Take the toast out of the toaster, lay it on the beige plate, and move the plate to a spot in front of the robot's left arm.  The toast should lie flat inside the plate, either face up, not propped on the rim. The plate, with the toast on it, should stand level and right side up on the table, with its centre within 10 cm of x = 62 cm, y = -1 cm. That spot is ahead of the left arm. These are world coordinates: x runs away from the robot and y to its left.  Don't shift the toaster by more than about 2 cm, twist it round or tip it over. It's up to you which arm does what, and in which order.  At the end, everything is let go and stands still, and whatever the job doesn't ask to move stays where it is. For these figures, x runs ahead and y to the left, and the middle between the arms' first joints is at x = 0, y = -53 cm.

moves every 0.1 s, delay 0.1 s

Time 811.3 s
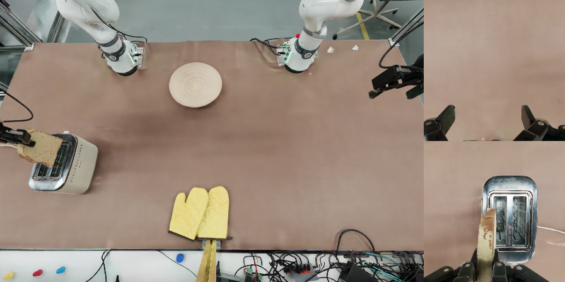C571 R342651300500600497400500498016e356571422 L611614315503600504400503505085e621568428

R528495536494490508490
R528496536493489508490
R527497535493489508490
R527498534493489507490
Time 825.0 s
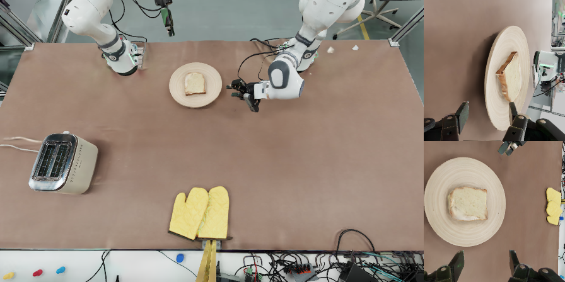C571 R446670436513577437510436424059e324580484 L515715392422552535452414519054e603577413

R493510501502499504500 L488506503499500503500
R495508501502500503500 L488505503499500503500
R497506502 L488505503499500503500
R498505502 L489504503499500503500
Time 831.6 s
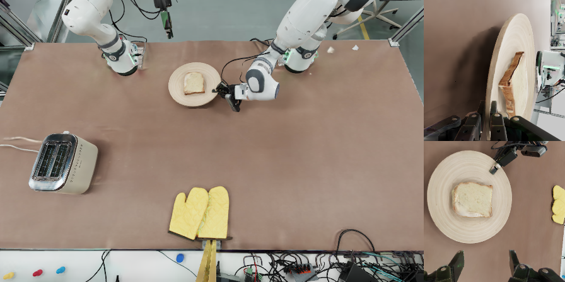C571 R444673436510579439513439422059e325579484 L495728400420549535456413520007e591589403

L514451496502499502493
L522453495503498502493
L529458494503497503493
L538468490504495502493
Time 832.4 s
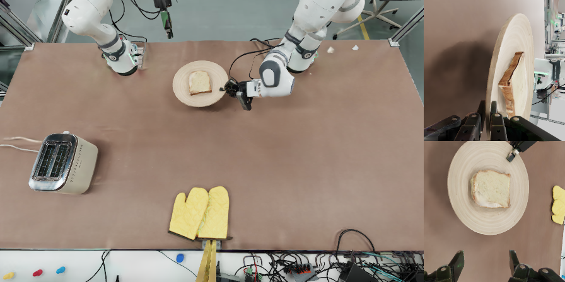C571 R444673436510579439513438422059e325579484 L507715392418549529455413518007e601579412

L548487480502492503493
L547486480502493503493
L547486481501493504493
L546486480501493504493
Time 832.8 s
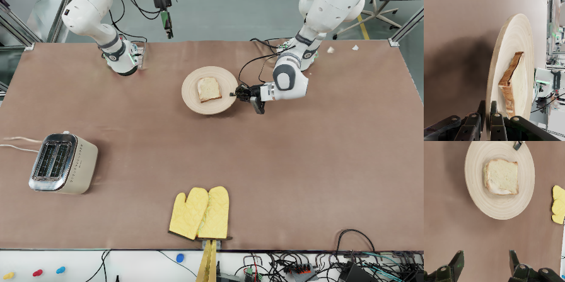C571 R444673436510579439512438422059e325579484 L521715383416549522452413512007e607577412

L546486481501493504493
L546486481500493504493
L546486481500492504493
L545486481500492504493
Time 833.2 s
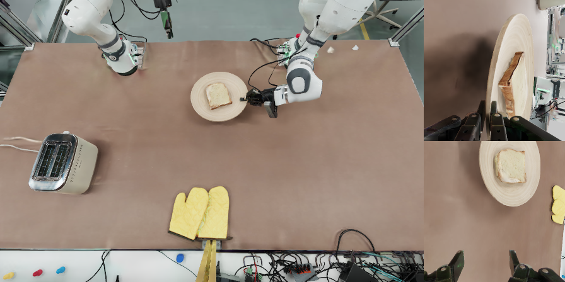C571 R444673436510579439512438422059e325579484 L534716376414549516451413508007e611576412

L545486482500493504493
L545486482500493504493
L545486481500493504493
L545486481500492504493
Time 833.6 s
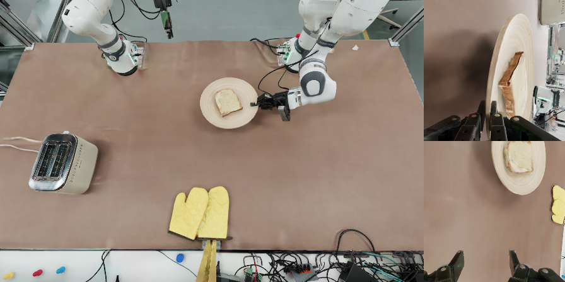C571 R444673436510579439512438422059e325579484 L547716368414549509451413504007e616576412

L544486482500492504493
L543486482500492504493
L543486482499493504493
L543486481499493504493
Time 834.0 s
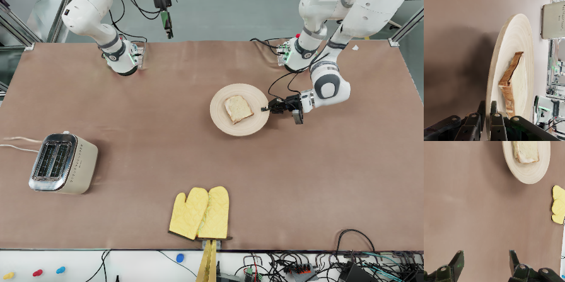C571 R444673436510579439512438422059e325579484 L558716362413550503450413501007e620576411

L543486479499492504493
L543486477499492504493
L542487476499492504493
L542487476500493504493
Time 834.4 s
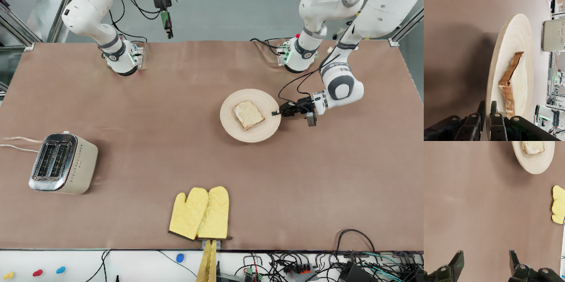C571 R444673436510579439512438422059e325579484 L571716356413550496450413498007e624576411

L542489476500493504493
L542490475501492505493
L542492475502492505493
L543495475502492505493
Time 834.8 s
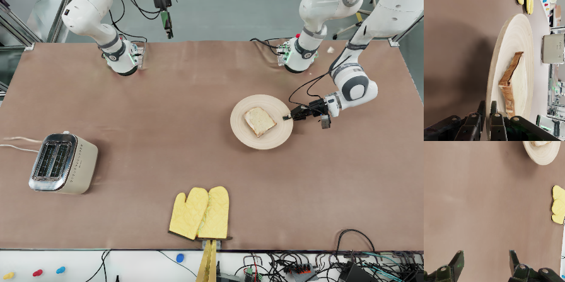C571 R444673436510579439512438422059e325579484 L585714348414550487450413496007e629576411

L543496475503492505493
L543497475503492505493
L543497476503492505493
L543497476502492504493
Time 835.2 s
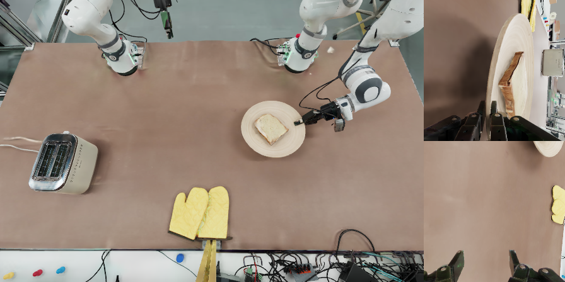C571 R444673436510579439512438422059e325579484 L596714341415550481451413492007e632577409

L544497476502492504493
L544497476502493505493
L544497476502493505493
L545497476502493505493
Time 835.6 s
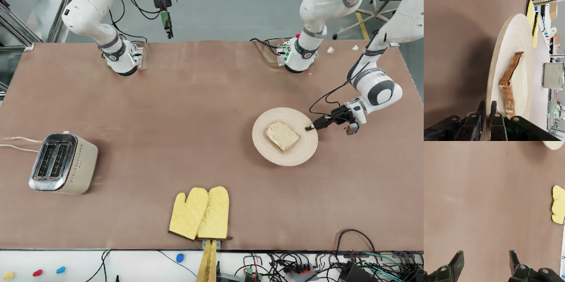C571 R444673436510579439512438422059e325579484 L610714333417550474452413488007e636580407

L545498477502492505493
L545498477502492505493
L545498477502492505493
L545498477502493504493
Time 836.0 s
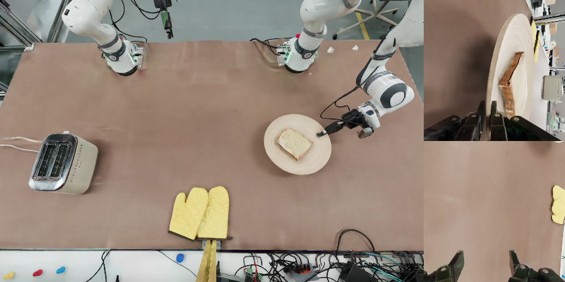C571 R444673436510579439512438422059e325579484 L621715326419549468453413485007e640582404

L546497477502493504493
L544499478501493505493
L542500480501493505493
L538505483501494505493
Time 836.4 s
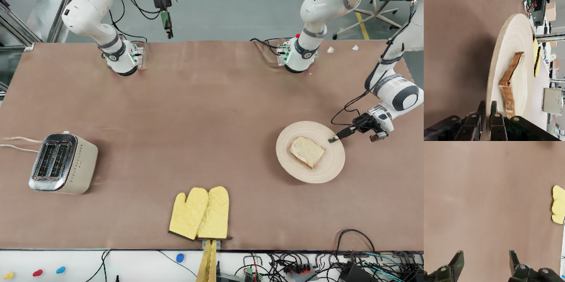C571 R444673436510579439512438422059e325579484 L633715319422550462454413481007e644586402

L534509484501495505493
L527514487501496505493
L522517489501497505493
L517519492501497505493
